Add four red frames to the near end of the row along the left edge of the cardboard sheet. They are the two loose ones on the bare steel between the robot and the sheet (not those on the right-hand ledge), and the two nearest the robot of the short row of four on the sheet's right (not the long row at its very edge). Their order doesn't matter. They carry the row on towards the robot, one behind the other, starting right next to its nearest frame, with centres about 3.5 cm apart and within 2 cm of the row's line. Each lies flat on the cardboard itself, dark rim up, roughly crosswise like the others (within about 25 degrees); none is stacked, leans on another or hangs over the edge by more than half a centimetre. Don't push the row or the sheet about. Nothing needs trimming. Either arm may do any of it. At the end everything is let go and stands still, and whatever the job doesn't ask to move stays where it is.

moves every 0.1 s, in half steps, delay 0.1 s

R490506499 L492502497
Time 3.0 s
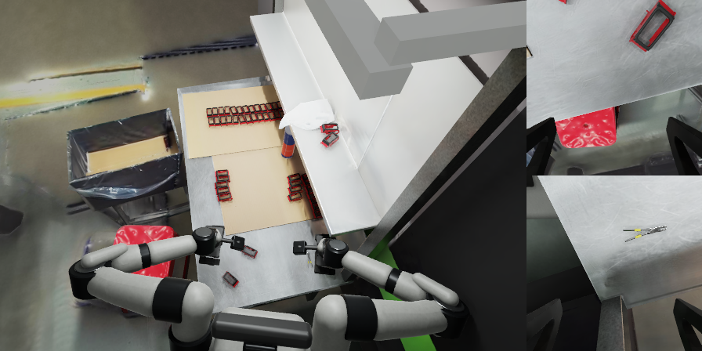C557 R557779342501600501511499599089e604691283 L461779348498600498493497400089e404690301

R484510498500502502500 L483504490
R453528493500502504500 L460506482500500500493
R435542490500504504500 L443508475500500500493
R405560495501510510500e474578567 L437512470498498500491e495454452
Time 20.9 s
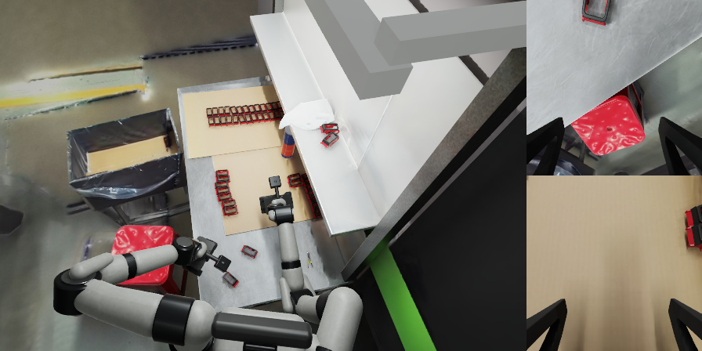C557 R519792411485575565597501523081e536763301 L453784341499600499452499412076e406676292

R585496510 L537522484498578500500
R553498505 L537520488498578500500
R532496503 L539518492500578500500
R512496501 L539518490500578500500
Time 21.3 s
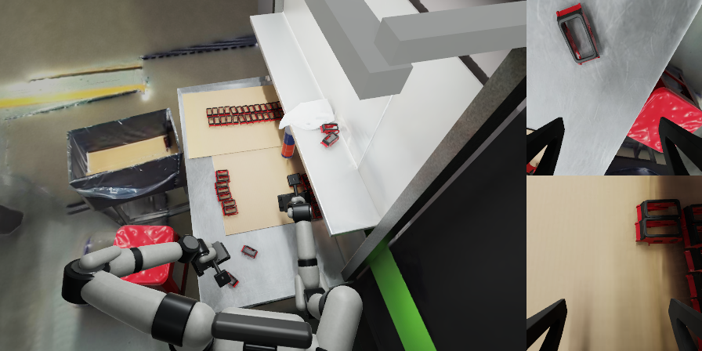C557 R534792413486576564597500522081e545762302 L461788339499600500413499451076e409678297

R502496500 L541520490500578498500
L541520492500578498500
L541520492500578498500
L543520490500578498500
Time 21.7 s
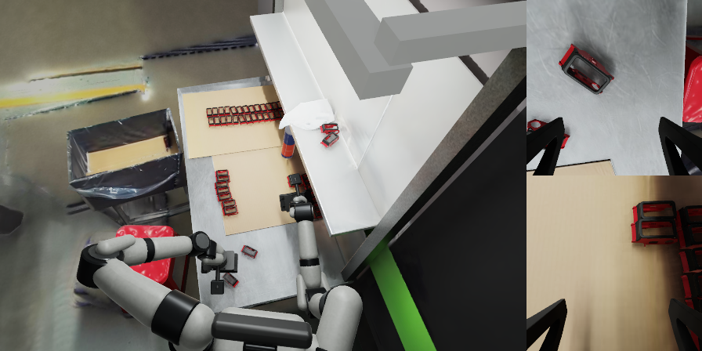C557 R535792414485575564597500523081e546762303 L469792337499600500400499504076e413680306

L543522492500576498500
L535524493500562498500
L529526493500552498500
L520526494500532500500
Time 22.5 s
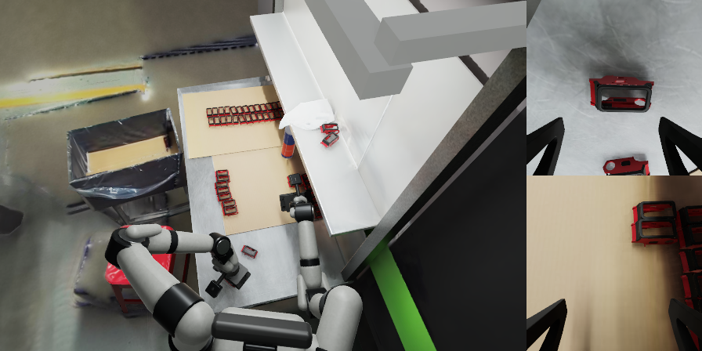C557 R535792413485575564597500523081e547762302 L478801333500600499420501561076e422688318

L501498506
L501498506
L501498506
L500498504
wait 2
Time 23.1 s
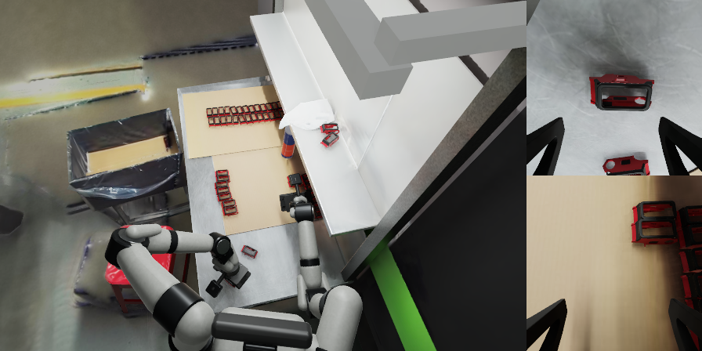C557 R535792413485575564597500523081e547762302 L478800334501600500420501560076e422688318

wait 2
L492512499
L484524498500502500500
L478540498
L485548491498502500500
L493544491
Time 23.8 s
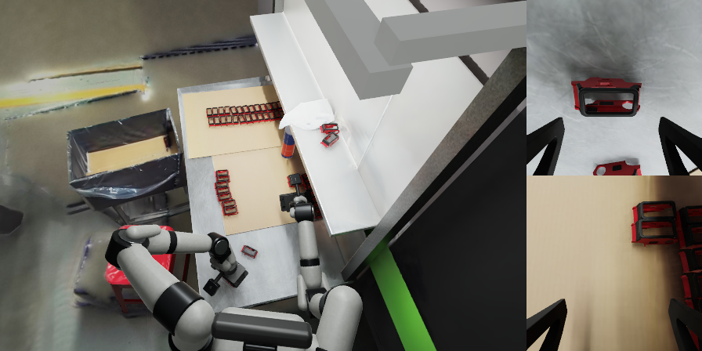C557 R535792413485575564597500523081e547762302 L475804336500600502421499561076e421690319

L501532488
L505518493498502498495
L501512494498500498495
L501508494500500498491
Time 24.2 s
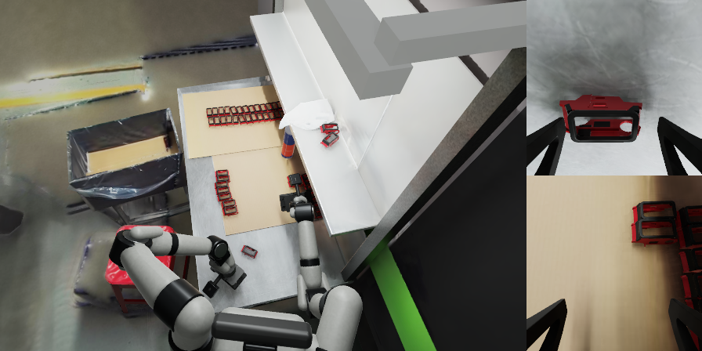C557 R535792413485575564597500523081e547762302 L474809335500600501421499562072e422693320

L502506496500500498491
L501504494498500500491
L501504492498500500491
L499504494498500500491
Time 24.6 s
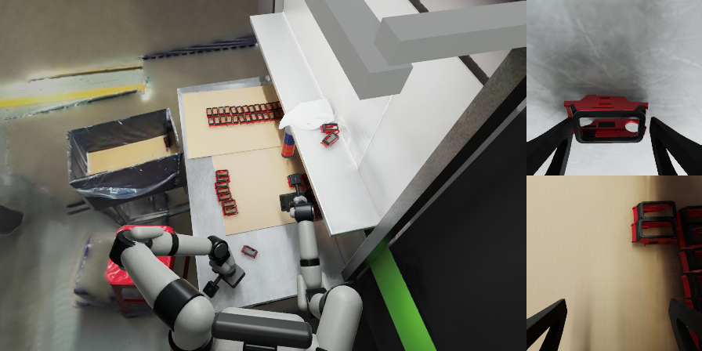C557 R535792413485575564597500523081e547762302 L475810335500600501421499562059e422694320

L499504494498500500491
L499502494500500500491
L499502494500500500495
L500492496498500500495
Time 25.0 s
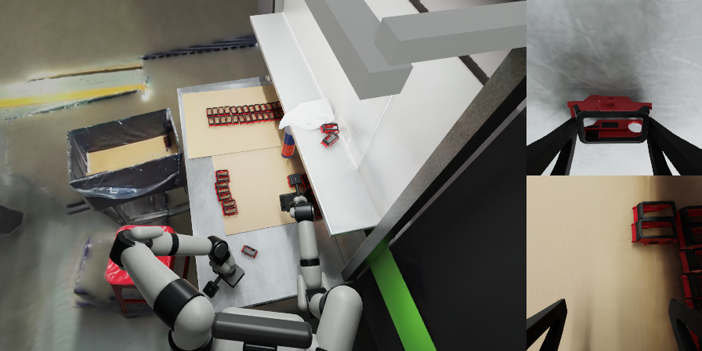C557 R535792413485575564597500523081e547762302 L475810335500600501421499562054e422693320

L500480496498500500495
L501450508500498500506
L500424520500494500500
L497436573502472500500
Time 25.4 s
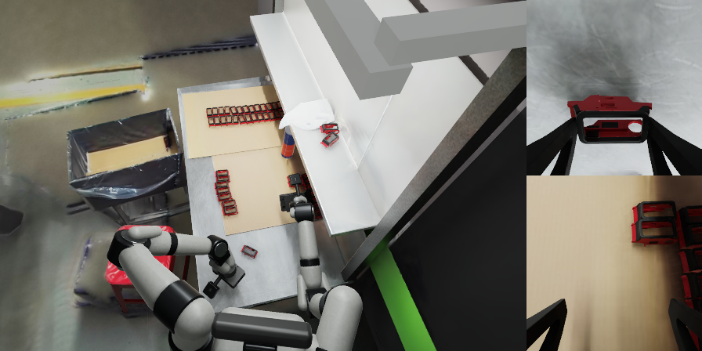C557 R535792413485575564597500523081e547762302 L475805334501600499420501561054e422691319

L501460616504454500500
L498482639506446503500
L504492624500446502500
L508498622500446500500
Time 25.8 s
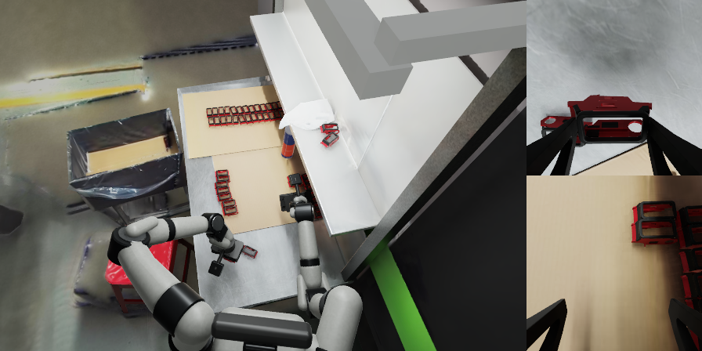C557 R535792413485575564597500523081e547762302 L474797355500600500405500532054e423688321

L508498626502446498500
L510498618500448498500
L507498614500450500500
L511510587500462500500
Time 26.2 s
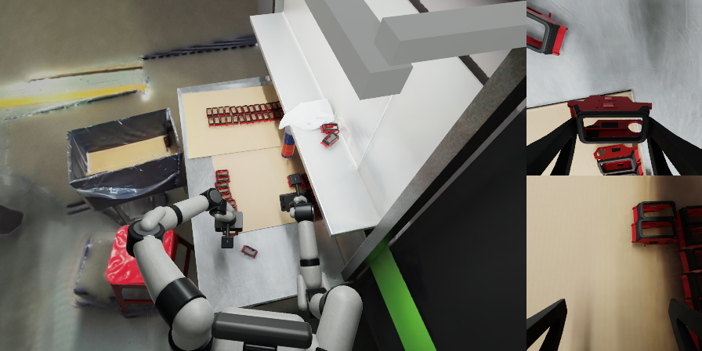C557 R535792413485575564597500523081e547762302 L473797380500600500400500494055e430695327

L513520567500472498500
L509528531498486498500
L507524513
L508510503
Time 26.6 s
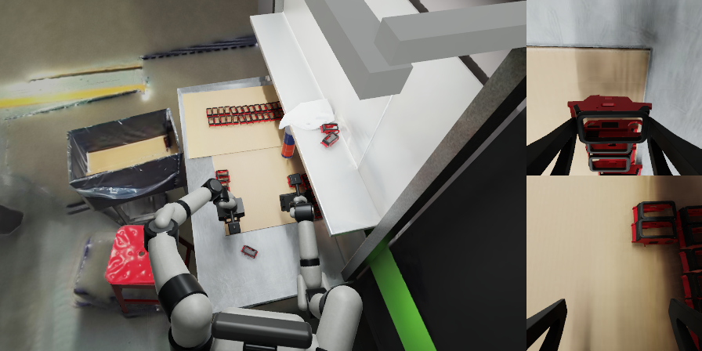C557 R535792413485575564597500523081e547762302 L474801392500600500403500477055e437701332

L507498505
L505494506
L505494506
L505492506
L505492506
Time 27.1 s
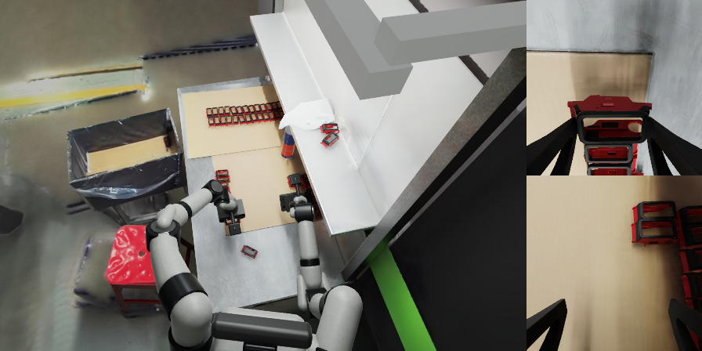C557 R535792413485575564597500523081e547762302 L474803392500600500403500477055e437703332

L504496504
hold
hold
hold
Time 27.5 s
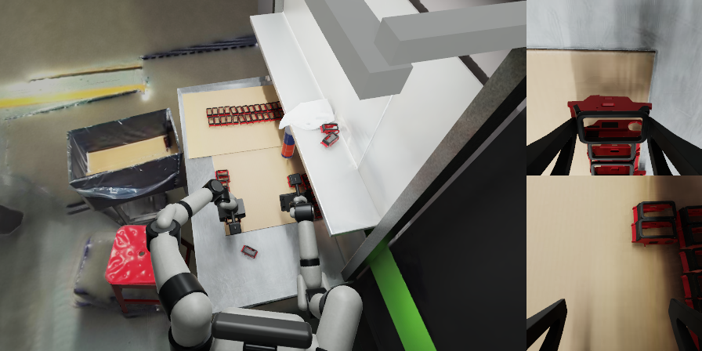C557 R535792413485575564597500523081e547762302 L474802392500600500403500477055e438703332

hold
L494506505
L489514511
L489522515
L493530509
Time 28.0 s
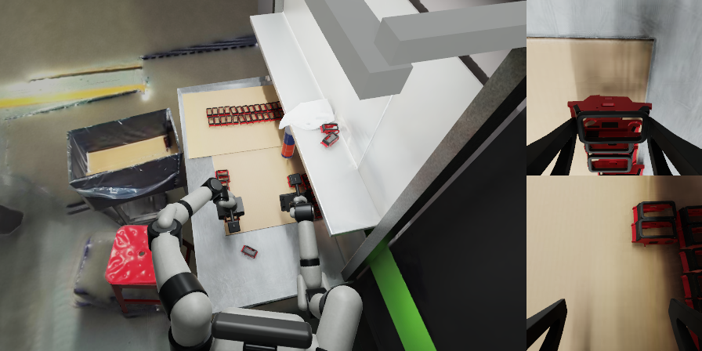C557 R535792413485575564597500523081e547762302 L473803395500600501403500477055e439703333

L501528506
L505520506
L504510502
L504506498
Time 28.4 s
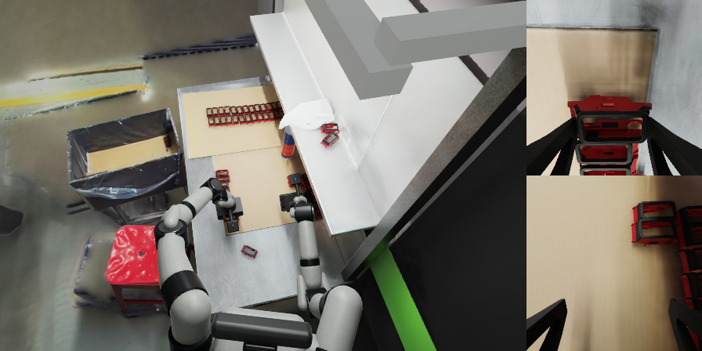C557 R535792413485575564597500523081e547762302 L472807396500600501403500477055e442707334

hold
hold
L500500500500498500527
L500498500500498500527
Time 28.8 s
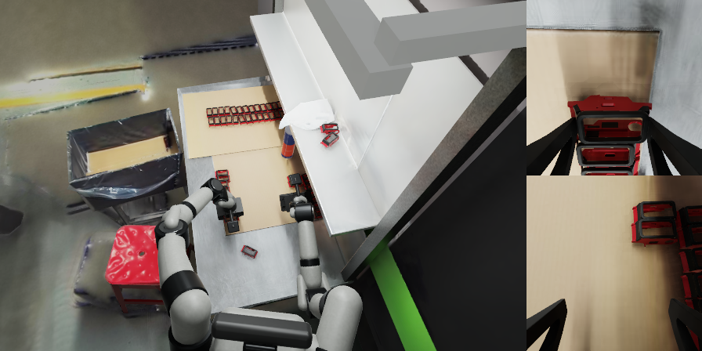C557 R535792413485575564597500523081e547762302 L472807396500600500403500477059e442707334

L500488500500500500518
L500478498
L500450498
L494424503
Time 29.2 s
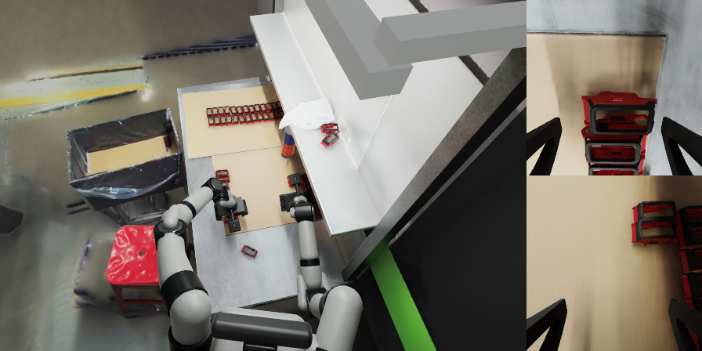C557 R535792413485575564597500523081e547762302 L474805396502600500403502477080e441705333

L515434468502518502500
L538458432502538502500
L555488402500550502496
L560506400500552502500
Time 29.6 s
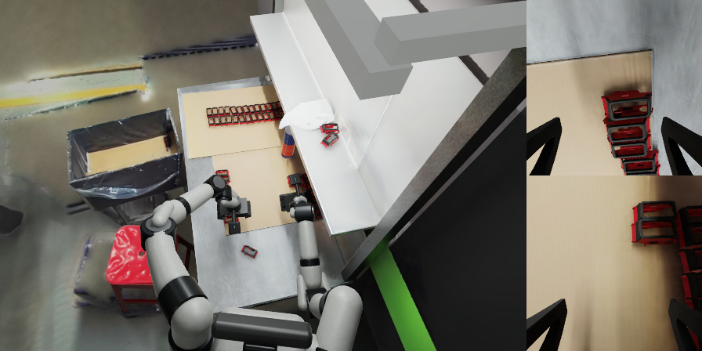C557 R535792413485575564597500523081e547762302 L480793387501600500400501496080e436696331

L557508406500550500495
L552508413502546500500
L540510432502536500500
L533520445500528500500
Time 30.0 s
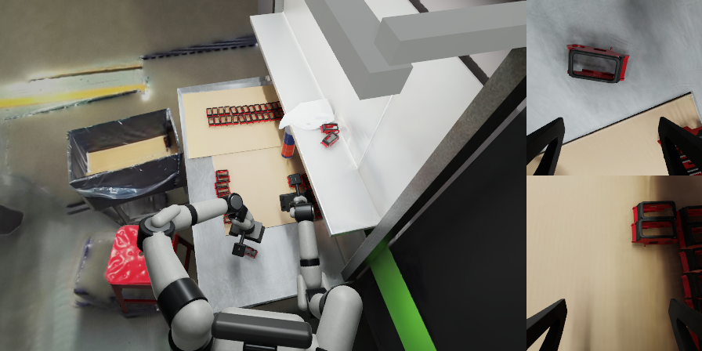C557 R535792413485575564597500523081e547762302 L492796367501600500405501530075e435694330

L515524472500514502500
L509524485500506502500
L503518492
L500510496
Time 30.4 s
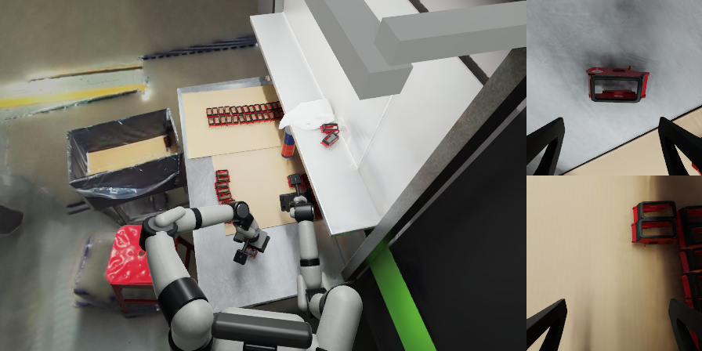C557 R535792413485575564597500523081e547762302 L495799362500600501408500540075e436696330

L496504498
L496504500
L496504500
L496504500
L496502498
hold
